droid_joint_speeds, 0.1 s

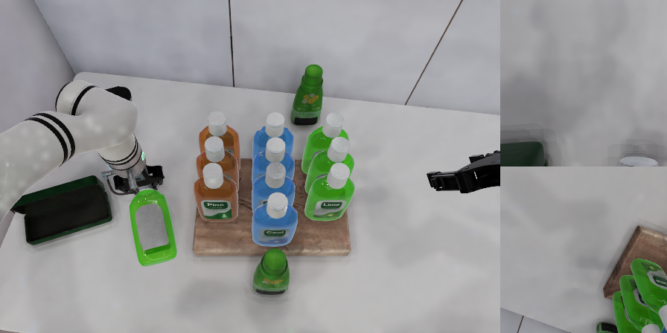R joints 46 54 -98 -125 -98 -90 44, 349 -193 316, 43 19 -88, -41 91 -1, 56. L joints -59 -91 145 37 99 56 137, 446 277 32, 15 6 -99, 31 -95 -1, 31. Camera 102 55 764, 48 2 -88, 4 -100 0

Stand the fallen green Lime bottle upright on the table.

[0.00, 0.00, 0.00, 0.00, 0.00, 0.00, 0.00, 0.10, -0.15, 0.36, -0.24, -0.08, -0.43, 0.80, -0.03, 0.60]
